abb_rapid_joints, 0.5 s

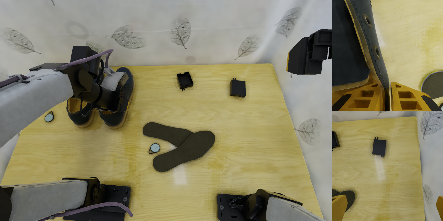R joints -12 78 98 -83 -5 -10, 282 -274 305, 47 -1 -88, -1 -100 0, 94. L joints 1 86 51 -44 18 10, 286 188 65, 20 -29 -94, -20 -95 25, 6. Camera 54 1 562, 41 6 -91, 7 -100 -4
T_ROB_R: MoveAbsJ [-12.0,77.8,97.7,-82.6,-5.0,-10.3], vmax, fine, tool0;
T_ROB_R: g_MoveTo 94.0;
T_ROB_L: MoveAbsJ [1.5,86.2,51.5,-44.0,17.5,9.7], vmax, fine, tool0;
T_ROB_L: g_MoveTo 6.1;

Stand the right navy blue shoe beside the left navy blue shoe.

T_ROB_L: MoveAbsJ [2.2,85.8,52.3,-42.9,16.0,9.8], vmax, fine, tool0;
T_ROB_L: g_MoveTo 28.0;
